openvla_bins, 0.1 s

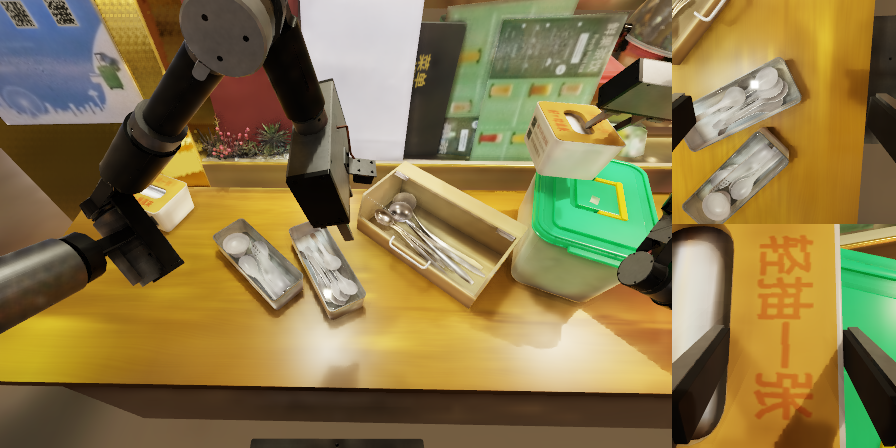R 561 -206 668, 0 17 99, 98 19 -4, 45. L 16 -18 466, 26 55 80, -1 83 -56, 70. Base. Head 0 50. Camera 734, 0 -64 -77

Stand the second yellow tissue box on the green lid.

149 129 124 130 139 142 2 129 128 128 128 128 128 218 128 128 128 128 128
